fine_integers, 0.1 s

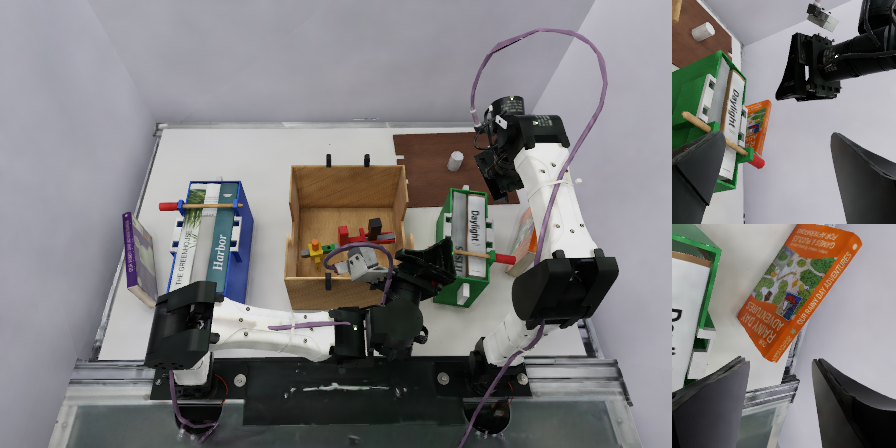R 337 -371 246, 35 -37 -86, 20 -87 45, 46. L 165 -154 299, 97 -26 0, -11 -39 91, 81. Camera -162 15 944, 51 -1 -86, -1 -100 0
33700,-37139,24604,26454,3912,4225,4553,16477,-15405,29934,15691,7488,13277,8103

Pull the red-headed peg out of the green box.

31188,-36559,25193,26334,5771,3397,4498,13955,-17106,26914,15316,8083,12689,7682
